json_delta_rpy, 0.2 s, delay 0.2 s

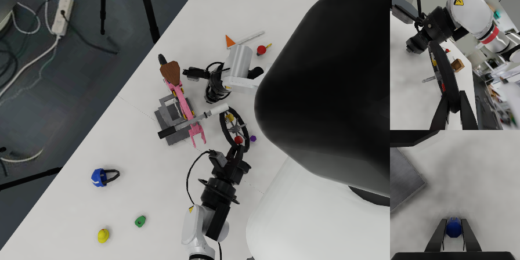R 312 -170 18, 25 9 -96, 35 -94 0, 24. L 113 -25 133, 22 -97 -9, -66 -22 72, 16. Camera 187 109 928, 9 -13 -99, -82 -57 0

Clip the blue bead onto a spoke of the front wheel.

{"right": {"position": {"x": -12.6, "y": -10.6, "z": 11.3}, "rotation": {"roll": 2.8, "pitch": -2.0, "yaw": -0.4}, "grip": 0.00}, "left": {"grip": 0.00}}
